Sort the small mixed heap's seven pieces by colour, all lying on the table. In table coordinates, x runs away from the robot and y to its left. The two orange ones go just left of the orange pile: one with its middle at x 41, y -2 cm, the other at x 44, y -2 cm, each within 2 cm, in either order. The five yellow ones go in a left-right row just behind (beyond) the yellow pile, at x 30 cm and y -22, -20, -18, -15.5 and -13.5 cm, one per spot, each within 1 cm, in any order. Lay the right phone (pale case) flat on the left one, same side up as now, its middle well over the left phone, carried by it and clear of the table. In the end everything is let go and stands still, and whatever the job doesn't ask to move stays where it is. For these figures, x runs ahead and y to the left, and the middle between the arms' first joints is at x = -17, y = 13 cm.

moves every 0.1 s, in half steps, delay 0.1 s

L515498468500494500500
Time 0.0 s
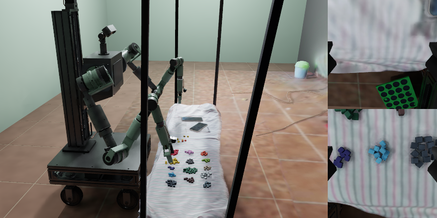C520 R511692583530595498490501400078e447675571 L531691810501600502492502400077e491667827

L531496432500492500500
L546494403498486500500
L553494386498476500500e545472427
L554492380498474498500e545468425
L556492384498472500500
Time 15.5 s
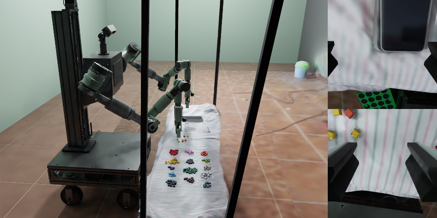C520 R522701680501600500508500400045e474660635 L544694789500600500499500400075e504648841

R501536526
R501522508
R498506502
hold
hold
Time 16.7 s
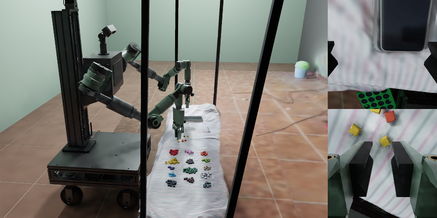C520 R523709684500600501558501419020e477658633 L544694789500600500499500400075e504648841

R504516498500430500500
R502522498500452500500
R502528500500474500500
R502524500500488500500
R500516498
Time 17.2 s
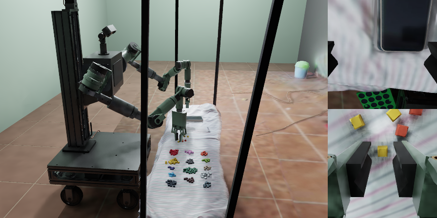C520 R524715685500600500585500448021e479658629 L544694789500600500499500400075e504648841

R500508500
hold
hold
hold
hold
R500500500500500500480
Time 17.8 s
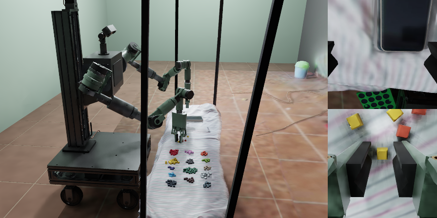C520 R524716684500600500585500447021e479659629 L544694789500600500499500400075e504648841

R500500500500500500480
R500500500500500500490
hold
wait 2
R500474500
R500448500
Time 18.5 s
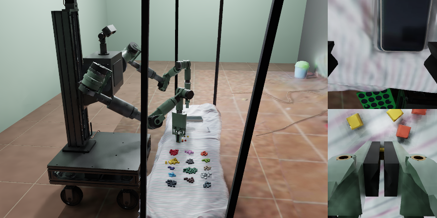C520 R524715684499600499585500448004e479658629 L544694789500600500499500400075e504648841

R500466500
R500492500
hold
hold
R501476470500512500498
R504454437500526500498
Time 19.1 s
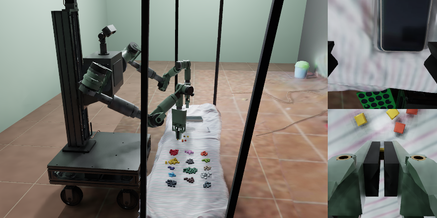C520 R524708682499600500583500445004e480657626 L544694789500600500499500400075e504648841

R504466399500546500498
R505484371500562500498
R506496363500568500498
R504504363498572500498
R504502363498572500498
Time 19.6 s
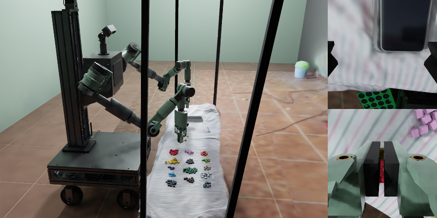C520 R525703654500600500546500411003e478662612 L544694789500600500499500400075e504648841

R504502363500570500498
R504516367500560500498
R503532373500550500498
R500548424500526500498
R499558470500506500498
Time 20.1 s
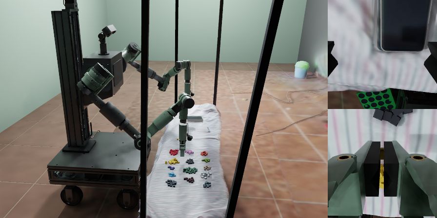C520 R527708618501600500490500400003e471669595 L544694789500600500499500400075e504648841

R497546492
R498528498
R498514500
hold
hold
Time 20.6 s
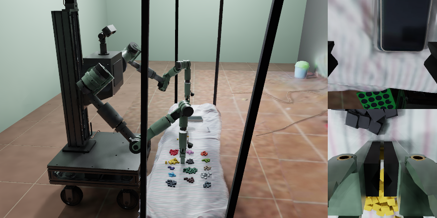C520 R527715617501600500490500400003e466671592 L544694789500600500499500400075e504648841

hold
hold
R500500500500500500514
R500500500500500500511
R500500500500500500509
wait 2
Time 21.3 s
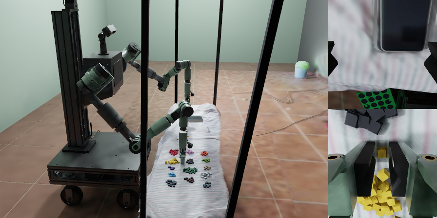C520 R527715617501600500490500400013e467671593 L544694789500600500499500400075e504648841

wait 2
R500480500
R500460500
R497442532
R495430565
R494454601500502500500
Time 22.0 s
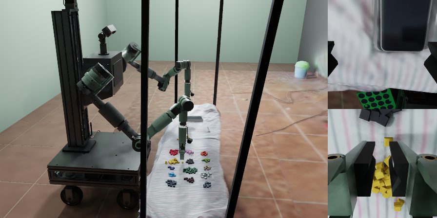C520 R525705623500600500490500400013e470668599 L544694789500600500499500400075e504648841

R491484624
R487494630
R487496632500500500500
R487498632
R485500632502502500500
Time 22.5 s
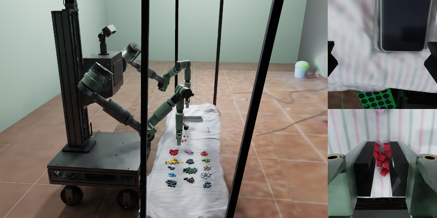C520 R522702657500600500488500401013e473664622 L544694789500600500499500400075e504648841

R487500630
R487500630
R486504622500500500500e503466568
R487512610e505468554
R495524567
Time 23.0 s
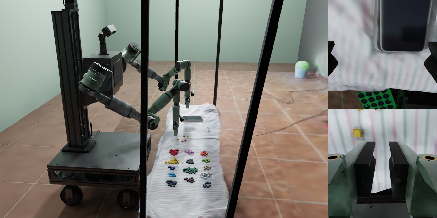C520 R519704690500600500486500401013e472658641 L544694789500600500499500400075e504648841

R498534524
R499522506
R498506502
hold
Re507498493
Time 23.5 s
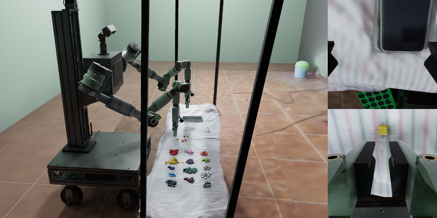C520 R519708694499600500487500401013e472657644 L544694789500600500499500400075e504648841

Re507498493
R516512496500504500510
R532526495500506500510
R524530496500502500508
R508532497
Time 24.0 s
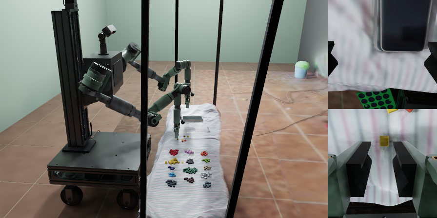C520 R523712694500600500485500401021e473657643 L544694789500600500499500400075e504648841

R502524500e508504481
R500516500e512502481
R500508500
hold
hold
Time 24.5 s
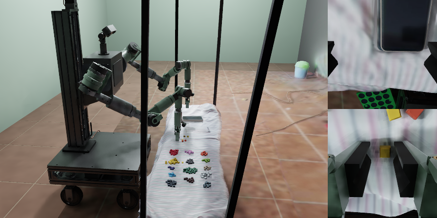C520 R523716694499600500485500401022e474657641 L544694789500600500499500400075e504648841

hold
hold
hold
R500500500500500500479
R500500500500500500479
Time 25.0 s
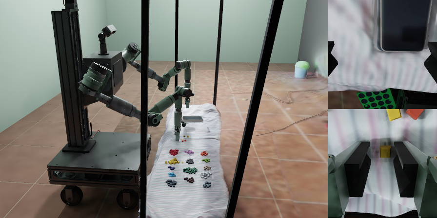C520 R523716694500600500485500401013e474657641 L544694789500600500499500400075e504648841

R500500500500500500488
hold
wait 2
R500474500
R500448500
R500464500
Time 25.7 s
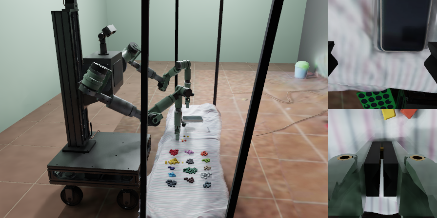C520 R523712693499600499485499401003e475657640 L544694789500600500499500400075e504648841

R502490502
R500500500
hold
R501478472500488500498
R502456443500474500498
R504466405500454500498
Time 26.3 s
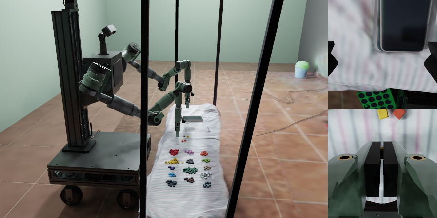C520 R523706688499600500495500400003e478656634 L544694789500600500499500400075e504648841

R506482381500438498498
R504494379500436500498
R506500383500434500498
R507502387500432500498
R505502389498434500498
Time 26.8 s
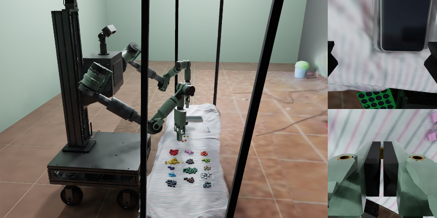C520 R525703658500600501557501418003e482659608 L544694789500600500499500400075e504648841

R503500391498434500498
R507500387500432500498
R508502379500434500498
R503502375500434500498e476488388
R504520379500446500498e463494397
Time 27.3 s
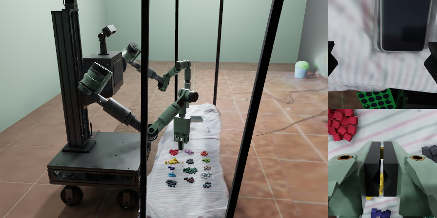C520 R525703627499600500596501472003e480657580 L544694789500600500499500400075e504648841

R502540385500458500498
R501548430498480500498
R500552476
R499540494
R498524498
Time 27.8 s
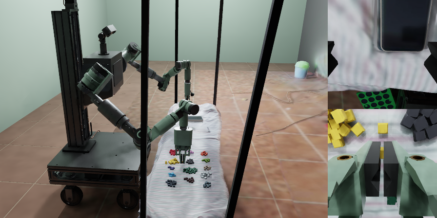C520 R526714612500600500600500490003e473657565 L544694789500600500499500400075e504648841

R498512500
hold
hold
hold
R500500498500500500514
R500500500500500500511
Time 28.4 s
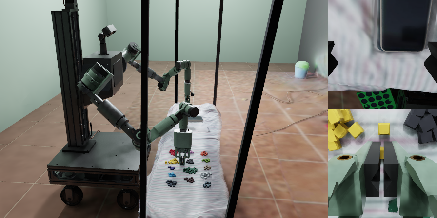C520 R526715612500600500600500490004e472658565 L544694789500600500499500400075e504648841

R500500500500500500509
hold
hold
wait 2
R500482500
R500462500
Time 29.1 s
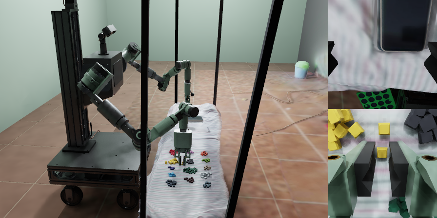C520 R525715611499600499600501490013e474658567 L544694789500600500499500400075e504648841

R501444532500510500500
R505430568500520498500
R509454604500530498500
R509482624500540500500
R508494634502544500500
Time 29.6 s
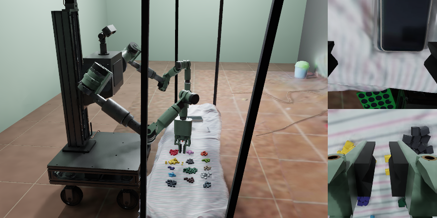C520 R527702631500600500594500466013e481656583 L544694789500600500499500400075e504648841

R506498634502548500500
R504500636500552500500e506506638
R506500634500554500500e498498641
R506498634500552500500
R504498636500550500500
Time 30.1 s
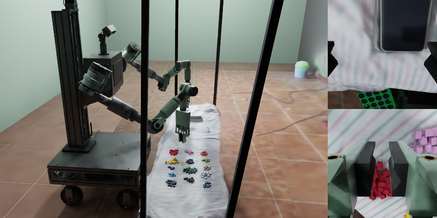C520 R529703666500600499565500424013e484655617 L544694789500600500499500400075e504648841

R504498636500546500500
R505500632500544500500
R504506622500536500500
R505512612500526500500
R501522570500514500500
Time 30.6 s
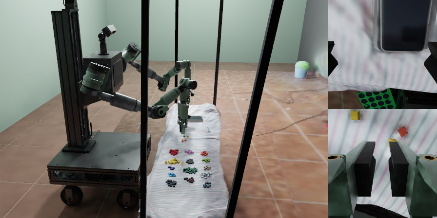C520 R531704699499600499531500405013e483647642 L544694789500600500499500400075e504648841

R501534526
R503520508
R498504502
hold
hold
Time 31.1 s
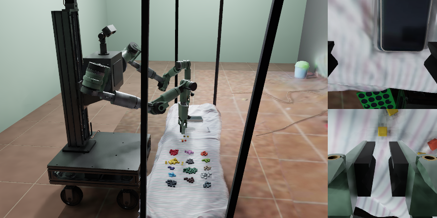C520 R531708703500600500529500404013e482643648 L544694789500600500499500400075e504648841

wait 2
R514514503500500500510
R527528507500500500510
R521530506502500498508
R508530503
R500524500
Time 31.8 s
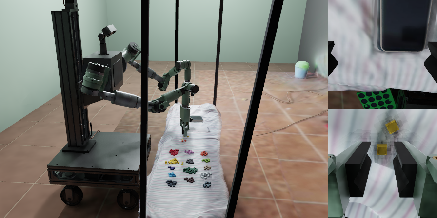C520 R535714704501600501529501404021e482642649 L544694789500600500499500400075e504648841

R500514500
R500506500
hold
hold
hold
R500500500500500500479
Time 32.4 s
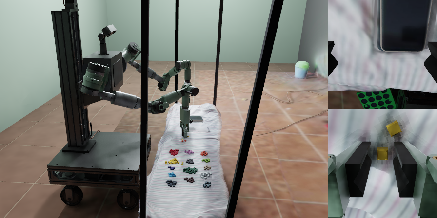C520 R535716704500600501529501404021e482643649 L544694789500600500499500400075e504648841

R500500500500500500479
R500500502500500500489
R498502502
R500496498
hold
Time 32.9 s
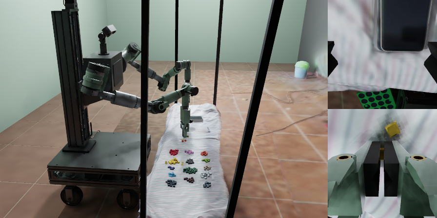C520 R535716704501600500529500404003e482642649 L544694789500600500499500400075e504648841

R500474500
R500448500
R500466500
R500492500
hold
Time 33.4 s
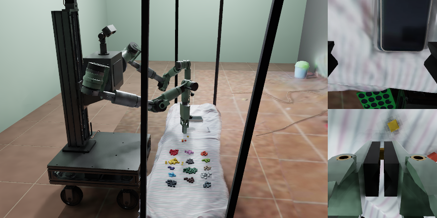C520 R535709705501600500530500405003e483642647 L544694789500600500499500400075e504648841

hold
R496480464500492500498
R493460430500482500498
R491472392498472502498
R489484370500462500498
R486494363500456500498
